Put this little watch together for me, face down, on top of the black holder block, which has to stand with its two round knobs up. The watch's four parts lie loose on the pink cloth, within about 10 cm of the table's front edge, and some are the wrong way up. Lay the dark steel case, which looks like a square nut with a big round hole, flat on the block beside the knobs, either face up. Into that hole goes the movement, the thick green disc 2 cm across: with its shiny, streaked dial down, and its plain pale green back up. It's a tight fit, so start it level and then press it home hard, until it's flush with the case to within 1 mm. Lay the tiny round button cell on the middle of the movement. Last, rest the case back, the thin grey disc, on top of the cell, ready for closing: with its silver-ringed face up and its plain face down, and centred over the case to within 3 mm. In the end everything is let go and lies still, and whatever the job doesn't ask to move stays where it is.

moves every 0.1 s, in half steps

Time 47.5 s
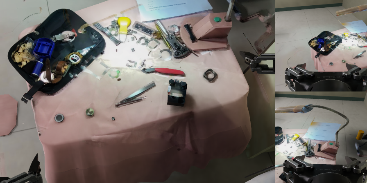C562 R573661369466560573592503540104e674619262 L450661304503558582600499498104e498625167

L511504507500500500495
L519506513500500500495
L539510526498504500490e469486490
L551516535498508501490e449484491
L576526544493516502490
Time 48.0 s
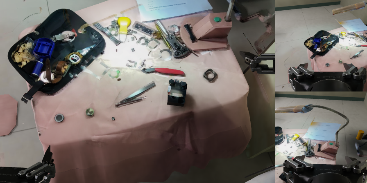C562 R573661369466560573592503540104e674619262 L457664309504560580600500495092e491623168

L586530552491518502490
L599528566493520502490
L608530572493520502490e348500547
L615532576493522502490e258458576
L615546566488526505490
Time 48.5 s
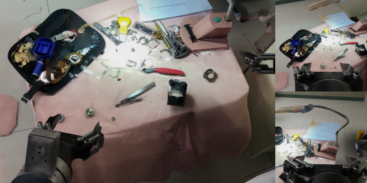C562 R573661369466560573592503540104e674619262 L482672326515565574598501479076e459624182

L614550564488526505490
L611544569488524505490e357492693
L606542572490524508490e390494708
L603540575492524508490
L604540578492524506490
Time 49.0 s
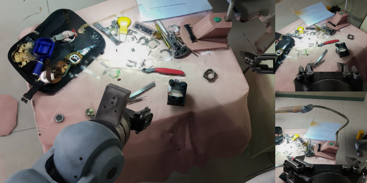C562 R573661369466560573592503540104e674619262 L509683342527573563592500461060e431623226

L602540579492522506490e492500696
L598542578492522508490e511492686
L596542578492522508491
L596544578492520508494
L595548575492520506500
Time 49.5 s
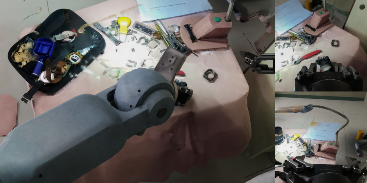C562 R573661369466560573592503540104e674619262 L536694359535579551583500444046e438623268

L585546571492520506500
L572546565490518506500e565470619
L560540556492516506500e560466599
L549536549494512507500
L534532535495510505500
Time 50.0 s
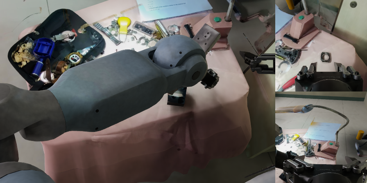C562 R573661369466560573592503540104e674619262 L553703371538583540574498433046e452619292

L526528527497508503500e537472550
L510522519e521466540
L503516511
L499508506
Le502492507
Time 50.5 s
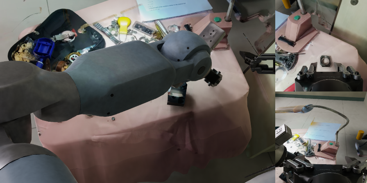C562 R573661369466560573592503540104e674619262 L557707375539584538572498430046e457614299

hold
hold
hold
hold
L505506505500498500500
L508510508500496500500
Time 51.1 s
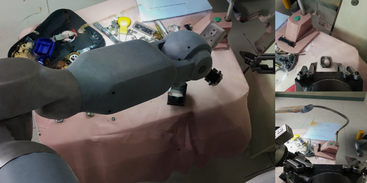C562 R573661369466560573592503540104e674619262 L558708376538584538572499431046e458613301

L509516506e516486520
L507516506500496500500e515476524
L500514510
L501508504
L500506502
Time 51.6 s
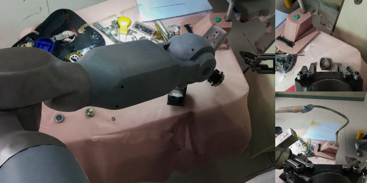C562 R573661369466560573592503540104e674619262 L559711377537584539574499432046e461611304

L500508500e506476516
L502510499e507472520
L498508501
L495508503
L494510500
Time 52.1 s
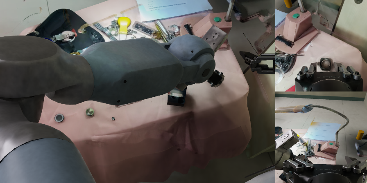C562 R573661369466560573592503540104e674619262 L560712378538584539574499432046e462608306

L494508499e504490507
L495508497e504490507
L493508494
L495508495
L495508495
L495508495
L495508495
L495508495
L495508495
L495508495
L495508495
L495508495
L495508495
L495504495498500501495
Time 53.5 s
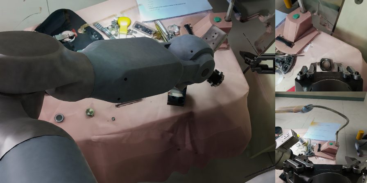C562 R573661369466560573592503540104e674619262 L560712378538584539574498432045e463606307

L496500493498500501495
L496500493498500501490
L500502494500500500490
L499502496500500500490
L499502496500500500490
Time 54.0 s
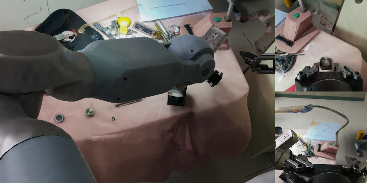C562 R573661369466560573592503540104e674619262 L559712377537584539574498432033e462606307

L499502498500500500490
L499502498500500500495
L497492495500500500495
L494480492500500500495
L483464485498500500505e475464502
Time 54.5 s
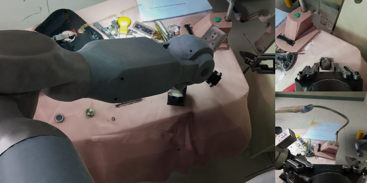C562 R573661369466560573592503540104e674619262 L558710376537584539574498433032e460604306

L476454480e463452499
L455448466502504500500
L445450449
L435456440
L437462437
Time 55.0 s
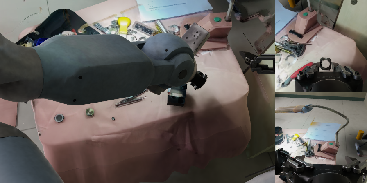C562 R573661369466560573592503540104e674619262 L546699368538584539574498432032e447595302

L442474442e441454463
L449484450500504500500e454456468
L460498461
L468510469
L488512481
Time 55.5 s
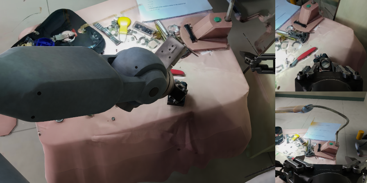C562 R573661369466560573592503540104e674619262 L533697357538584539573499431032e436588294

L495514488
L501508494e504492507
L499504496e504490507
hold
hold
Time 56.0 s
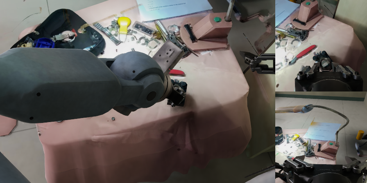C562 R573661369466560573592503540104e674619262 L533698357538584538572499431032e436587294

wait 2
L504506501
L507510504
L507514504
L505514503
L503514503
L504510501
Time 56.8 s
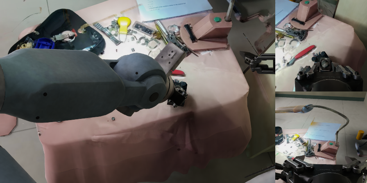C562 R573661369466560573592503540104e674619262 L535701357538584538572499431032e438588295

L502510500e508496510
L502512500e508496510
L500510502
L500508502
L500504500
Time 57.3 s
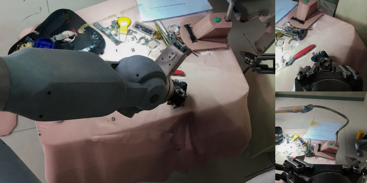C562 R573661369466560573592503540104e674619262 L535703358538584538572499431032e439588297

hold
hold
hold
L500502500500500500514
L500502500500500500507
hold
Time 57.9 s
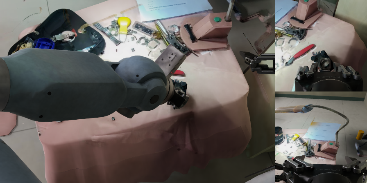C562 R573661369466560573592503540104e674619263 L535703357538584538572499431040e439588297

hold
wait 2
L500490500
L500482500
R490504498500500500495e509486531 L496474501
R479508495500500500495e504490540 L491470502501500496500
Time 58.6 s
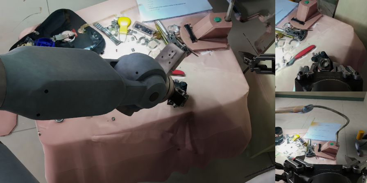C562 R571662368466560573592503540101e674619265 L534700357539584538572498431039e437586295

R459518492499498498490 L473466500500500490500
R447524489495496497490 L459462498500498484500
R428530484493494496490e455552549 L433460496501498480500
R415532485495494497490e448554561 L419458492500498477500
R398542479493492496490 L397458491498496475500
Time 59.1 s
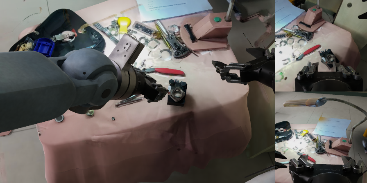C562 R555669365466564569590502543085e663630276 L521690355553576537570485431039e425581280

R388548476491492496490 L390456493501496471500e440494384
R385550475491490496490e404566554 L375464496501494469500e451506385
R386550478491490494490e407548566 L377466496500494469500
R387550480492492492490 L375468498500494469500
R386552476489492493490 L374468500500494469500
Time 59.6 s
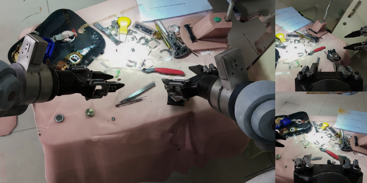C562 R526681358464571561587502550069e639646287 L495680352573557538564464432039e415580258

R389556474489492493490e404526552 L387480499500494473500e492520457
R392558477491492494490e408512562 L403484502501494478500e497526470
R391556481492490492490 L436490500500496484500
R392560479490492491490 L456496503500496492500
R402556482492494492490e410498546 L481496503
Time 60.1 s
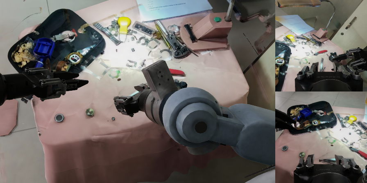C562 R498694351463578551583503556053e614651296 L478677351580545540559455433039e414583252

R414556483492494492490e423486553 L493498504
R432546491496494493490 L498496501
R440542491495494495490
R457540491495496497490e462482538
R468532496497496497493e472476547
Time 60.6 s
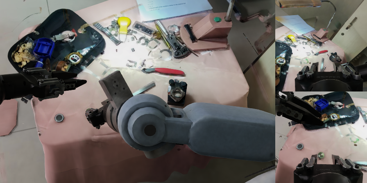C562 R482705348464582545580503559037e600648305 L477677351580545540559455433039e414583252

R484522504
R492516500
R496510499e495486521
R498504500e497486522
R503500505
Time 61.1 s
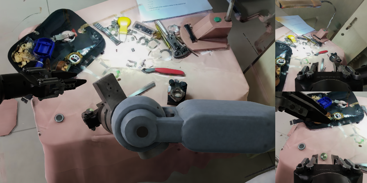C562 R480707348464582544580503560035e598645310 L477676351580545540559455433039e414583252

R503502503
hold
hold
R498508501
R495512503
R493516502e491480529
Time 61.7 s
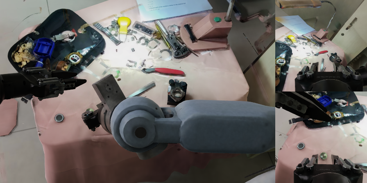C562 R480708348464582544580502560035e597645310 L477676351580545540559455433039e414583252

R493516502e491476537
R498512508
R501512502
R500510500
R500508500e495484521
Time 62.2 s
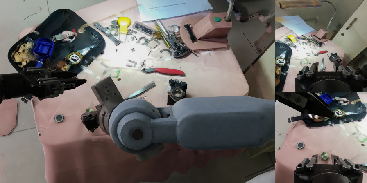C562 R479712348464582544580503560035e596642315 L477676352580545540559455433039e414583252

R498508500e494480525
R502506507
R505510505499500498500
R506508501
R502504500
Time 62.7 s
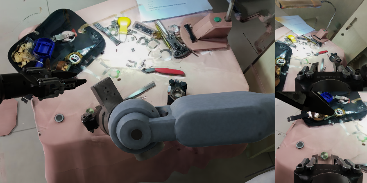C562 R479712348464582544580502560035e595639318 L477676352580545540559455433039e414583252

R502504500
R504504501
R504504501
R504504501
R504504501
R504504501
R504504501
R502504500
R502504500
R502504500
R502504500
R500502500500500500495
R499502498502500500495
R500502498502500500490
R500502498500500500490
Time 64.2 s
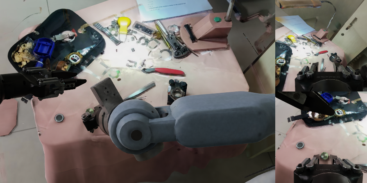C562 R479712348464582545580502560026e595639318 L477676352580545540559455433039e414583252

R500502498500500500490
R500502498500500500490
R502502499500500500490
R502500499500500498491
R502492499500502500495
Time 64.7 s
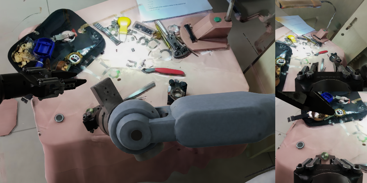C562 R479713348465582545580502560019e595640318 L477676352580545540559455433039e414583252

R504482499500504500495
R504474499499514506495e498498501
R503470497498524510505e495504495
R509466498499532514500
R510464492498538518500
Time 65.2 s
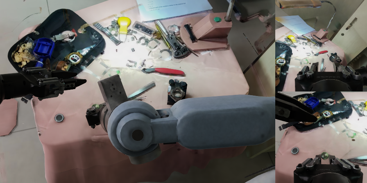C562 R483708350470581550590508542019e596641315 L477676352580545540559455433039e414583252

R518462492499544522500
R522458495500548527500
R526460494500548531500
R528460495503546536500
R534462494504540540500
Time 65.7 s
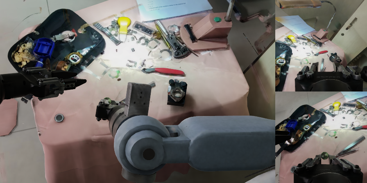C562 R492699350474573564595532503019e601648305 L477676352580545540559455433039e414583252

R536462495503536544500
R536460497502530550500 L504500501499500496500
R534458496501524552500e580522427 L506500500
R538460497499518555500e593516416 L513502499500500492500
R536462495494514558500 L517500498501500486500
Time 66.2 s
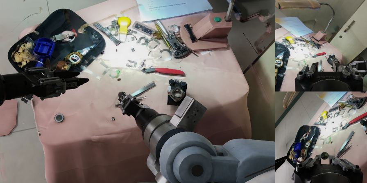C562 R501691350459558571570570483019e620652289 L479675351582540540557451433039e415585253

R539464500490508557500 L526502494500500482500
R533460500490502557500e596486413 L530502495499498479500
R534462502488500555500e588482404 L541502494498498475500
R535470499483498553500 L548502491499498473500
R532468506481496553500 L550504490499498471500
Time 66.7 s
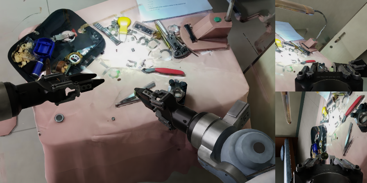C562 R508685349436542564533591473019e642648273 L488674350588524541547441434039e417591256

R529468507481494551500 L552502490499500471500
R527472507477492550500 L554504491499500473500
R527480507476490548500 L553504493499498473500e522558503
R524482510477492542500e521486481 L552504490499498473500e523560500
R519488507477492535500e510492484 L549504494500498475500
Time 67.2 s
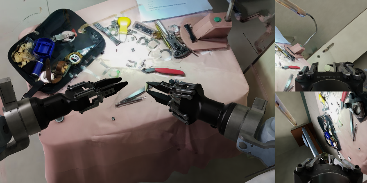C562 R513678349415520549492587452019e654640266 L503673348591499542530430435039e422604259

R513488505478494530500 L544506497501498480500
R511490507482496524500 L538506497500498484500
R505492505485496519500 L530508495499500489500
R501496504488496516500 L523508498500500492500
R497494505494498509500 L514506501
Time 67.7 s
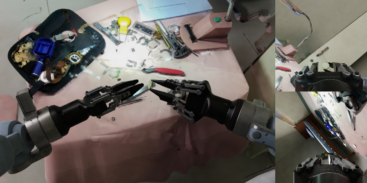C562 R514676349410510543479576439019e654640266 L511673348590488543522427435039e426611261

R493492504e485512486 L510506500
R493490502e487510484 L504504501
R496492499 L502502500e500506492
R498492500 Le500506492
R496492499
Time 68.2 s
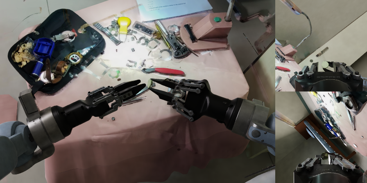C562 R514676350410510543479576438019e653641264 L511673348589488543521427435039e426612260

R496492499 L500504500
R496494499 L502504499
R496494499
R496494499
R496494499
R496494499
R498494500
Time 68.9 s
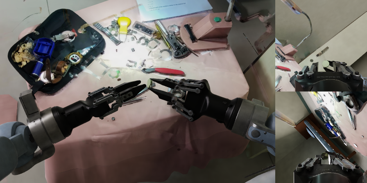C562 R514676350410510543479576438019e652641264 L512674348589488543522427435039e427613260

R498496500
hold
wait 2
L506500501500500500495
L510500502500500500495
L510498502500500500492
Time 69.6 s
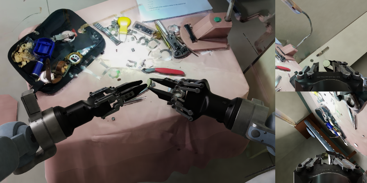C562 R513675350410510543479576438019e652641264 L513674348589488543522427435035e427613261

L510498502500500500494
L510498502
L512498503
L510498502
L508500502
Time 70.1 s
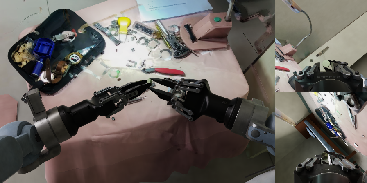C562 R513675350410510543479576438019e652641264 L515674348589488543522427435030e427613261

L504500501500500500495
L502500500500500500495
L500500500500500500490
L500500500500500500490
L500500500500500500490
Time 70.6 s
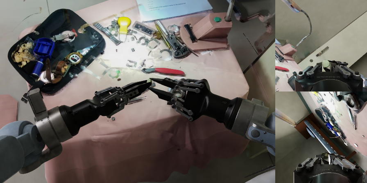C562 R513675350410510543479576438019e652641264 L515674349589488543522427435020e427613261

L498500500500500500490
L498500500500500500495
L500500500500500500495
L500500500500500500495
L498500500500500500505
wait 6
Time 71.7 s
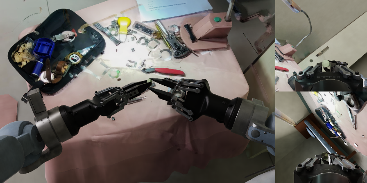C562 R513675350410510543479576438019e652641264 L515674348589488543522427435020e427613261

R500500500500500500521
R500500500500500500521
R500500500500500500516
R500500500500500500505
hold
